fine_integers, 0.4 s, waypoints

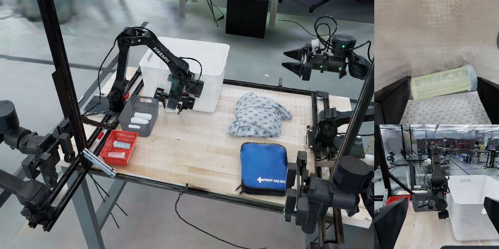R 9 -239 367, 4 100 -4, 100 -4 0, 80. L 57 210 25, 21 22 -95, -5 97 22, 65. Camera -1148 -154 976, 75 18 -64, 24 -97 1
891,-23869,36738,-12615,-12207,-12185,7960,5670,21003,2539,-421,29094,3276,6498

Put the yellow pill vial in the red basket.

876,-23868,36723,-12608,-12221,-12183,7960,-5434,20390,11874,-472,31852,4424,2442
